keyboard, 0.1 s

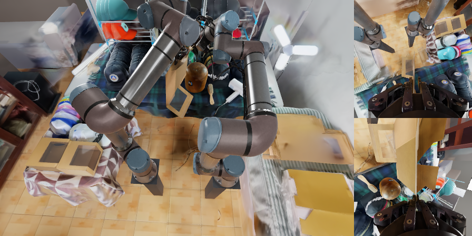R 78 597 861, -41 72 56, -71 -64 30, 3. L -32 569 693, -8 100 4, -92 -9 39, 20. Camera 1073, -2 85 53, 100 3 0

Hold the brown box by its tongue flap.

R> x3 L> f2
